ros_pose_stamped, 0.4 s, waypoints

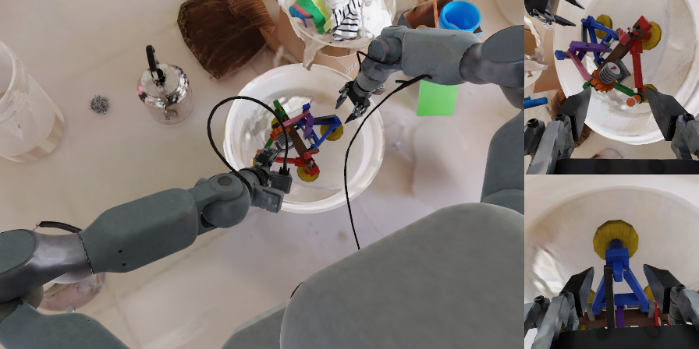R 489 -393 150, -1 27 -96, -100 -1 1, 55. L 393 -106 295, 34 -55 -76, -60 49 -63, 58. Camera 110 68 1198, 28 -14 -95, -44 -90 0
right_pose: {position: {x: 0.4890, y: -0.3927, z: 0.1500}, orientation: {x: -0.703, y: 0.698, z: 0.100, w: 0.095}}
right_gripper: {position: 0.0554}
left_pose: {position: {x: 0.3929, y: -0.1061, z: 0.2955}, orientation: {x: -0.369, y: 0.862, z: -0.344, w: 0.052}}
left_gripper: {position: 0.0576}

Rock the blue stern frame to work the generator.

right_pose: {position: {x: 0.4889, y: -0.3905, z: 0.1443}, orientation: {x: -0.703, y: 0.697, z: 0.100, w: 0.095}}
right_gripper: {position: 0.0564}
left_pose: {position: {x: 0.3915, y: -0.1113, z: 0.2929}, orientation: {x: -0.370, y: 0.862, z: -0.342, w: 0.051}}
left_gripper: {position: 0.0588}
